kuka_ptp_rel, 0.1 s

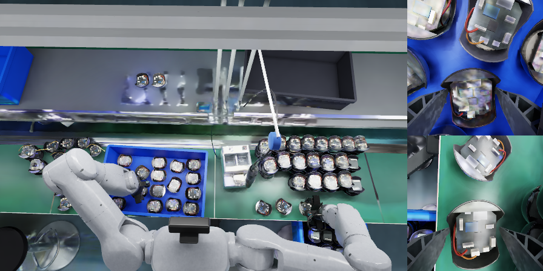R joints -67 24 5 -98 2 -26 16, 149 -528 50, 20 15 -97, 98 7 21, 65. L joints 143 58 -80 -126 -77 10 3, 217 296 23, 1 -1 -100, -95 -32 0, 64. Camera 71 -45 1254, 35 2 -94, 2 -100 -1

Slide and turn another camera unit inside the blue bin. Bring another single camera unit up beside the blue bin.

R: PTP_REL {A1 0.04, A2 0.75, A3 0.05, A4 -0.56, A5 0.13, A6 -0.26, A7 0.12}
R: GRIP(50.3)
L: PTP_REL {A1 0.38, A2 1.73, A3 0.55, A4 -0.14, A5 5.82, A6 -1.37, A7 -0.14}
L: GRIP(49.6)
